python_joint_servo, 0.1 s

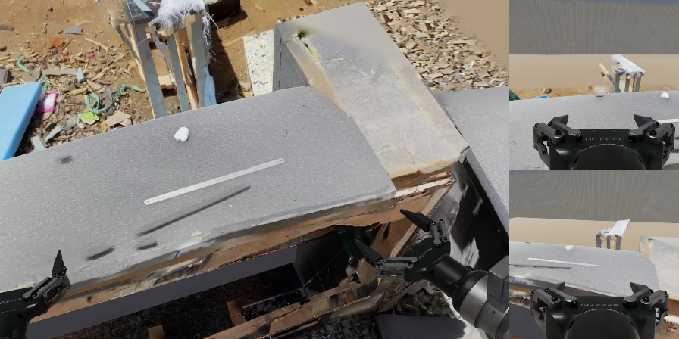R joints -106 58 70 134 42 -33 -22, 419 -334 114, 92 27 -29, 28 -96 -1, 102. L joints 74 -44 -25 -131 -59 33 -33, 544 225 119, 95 -13 -28, -13 -99 3, 102. Camera 90 -4 810, 58 -20 -79, -32 -95 0
right.servo_j([-1.846, 1.007, 1.214, 2.332, 0.733, -0.582, -0.382])
right.gripper.move(0.102)
left.servo_j([1.289, -0.768, -0.437, -2.290, -1.037, 0.584, -0.582])
left.gripper.move(0.102)

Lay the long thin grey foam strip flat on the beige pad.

right.servo_j([-1.822, 0.970, 1.186, 2.322, 0.730, -0.592, -0.381])
right.gripper.move(0.094)
